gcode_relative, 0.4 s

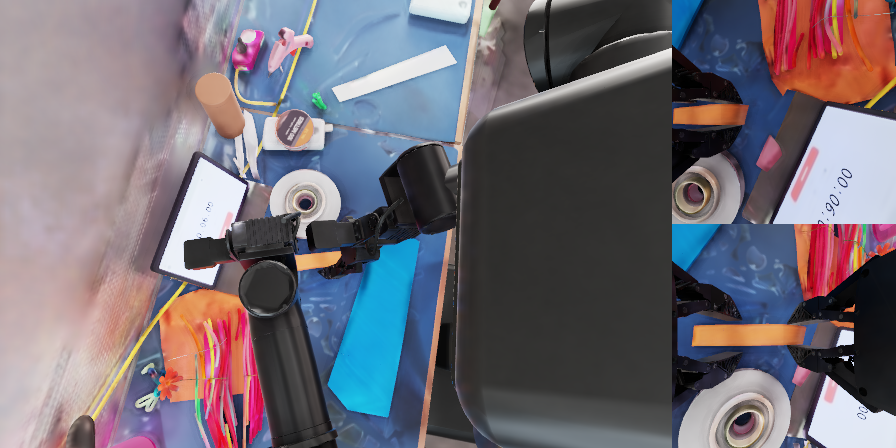R 246 -109 24, 47 18 -86, 36 -93 1, 46. L 330 -74 57, 2 1 -100, 34 -94 0, 30. Camera 187 43 925, 5 -25 -97, -98 -20 0

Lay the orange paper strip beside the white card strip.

T1 G91 G1 X0.5 Y0.5 Z0.1 A0.0 B0.0 C0.0 S45.2
T2 G91 G1 X0.0 Y0.0 Z0.0 A0.0 B0.0 C0.0 S27.4
